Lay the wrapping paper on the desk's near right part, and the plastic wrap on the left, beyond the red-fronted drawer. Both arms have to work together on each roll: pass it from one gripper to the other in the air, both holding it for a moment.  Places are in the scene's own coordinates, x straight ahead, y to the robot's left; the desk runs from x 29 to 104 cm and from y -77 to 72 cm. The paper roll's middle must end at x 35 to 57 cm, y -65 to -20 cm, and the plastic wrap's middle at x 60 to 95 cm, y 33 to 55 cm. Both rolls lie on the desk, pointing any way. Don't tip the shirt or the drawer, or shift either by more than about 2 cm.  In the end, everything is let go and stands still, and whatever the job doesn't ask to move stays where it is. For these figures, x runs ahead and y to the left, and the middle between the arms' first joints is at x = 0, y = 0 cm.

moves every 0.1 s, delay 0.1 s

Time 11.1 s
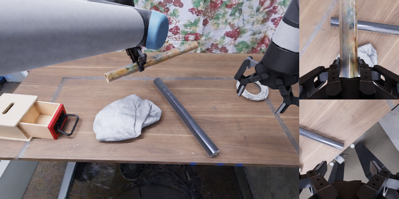C546 R571583327500600496574497433085 L492601390517598512557500418030

R477473583500506505500
R466473605499508506500
R453478622498509507500
R459485599498507505500
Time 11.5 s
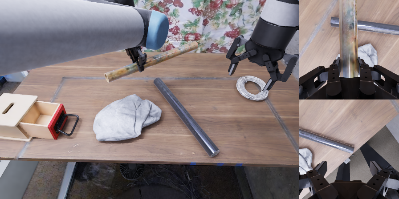C546 R567577345496600496571500430085 L492601390517598512557500418030

R447493606497508506500
R435503610497508506500
R445505588497507505500
R432514593497507505500
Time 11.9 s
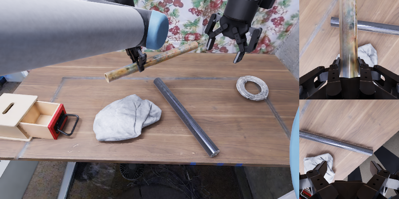C546 R555575371491599494566501425085 L492601390517598512557500418030

R422522592496507505500
R412530592495508504500
R428526571496506503500
R429529563496506503500
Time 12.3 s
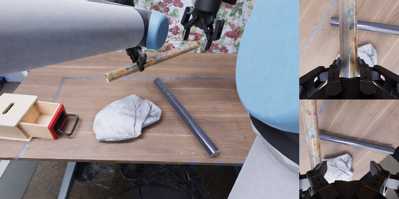C546 R538579393486599491561501421085 L492601390517598512557500418030

R437528550496505503500
R448524539497504502500
R463518527498503502500
R477511516
